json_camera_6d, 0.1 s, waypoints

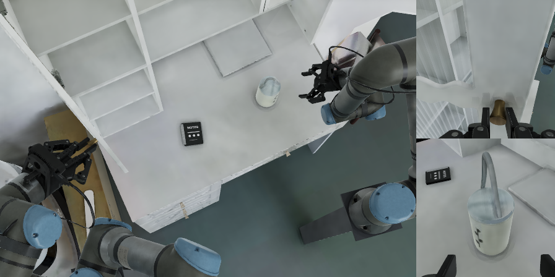R 353 -202 1972, -75 6 66, 16 -95 26, 87. L -287 18 1243, 54 -50 68, 77 62 -16, 20. Camera 2037, 0 -25 -97
{"right": {"position": [0.353, -0.202, 1.972], "rotation": [-0.642, -0.302, -0.705, 0.157, -0.951, 0.264], "gripper": 0.087}, "left": {"position": [-0.287, 0.018, 1.243], "rotation": [0.341, -0.606, -0.719, 0.769, 0.620, -0.158], "gripper": 0.020}}

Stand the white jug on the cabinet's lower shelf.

{"right": {"position": [0.357, -0.187, 1.981], "rotation": [-0.634, -0.272, -0.724, 0.130, -0.960, 0.247], "gripper": 0.087}, "left": {"position": [-0.288, 0.017, 1.243], "rotation": [0.341, -0.605, -0.719, 0.768, 0.621, -0.158], "gripper": 0.005}}
